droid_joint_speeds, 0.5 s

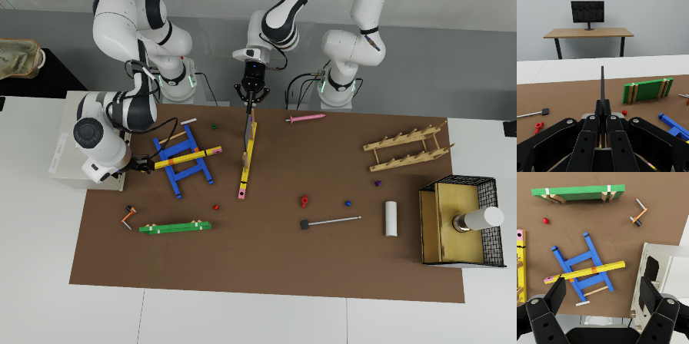R joints -4 7 6 -82 -2 88 -2, 585 -369 367, 1 -1 -100, 8 -100 1, 87. L joints -18 -41 -44 -147 64 148 -105, 339 -12 335, 96 -11 -26, -12 -99 0, 6. Camera 875 42 1449, -27 -1 -96, -4 100 0

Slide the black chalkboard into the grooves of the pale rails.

[0.00, 0.00, 0.00, 0.00, 0.00, 0.00, 0.00, 0.00, 0.00, 0.00, -0.01, 0.00, 0.00, 0.00, -0.01, 1.00]
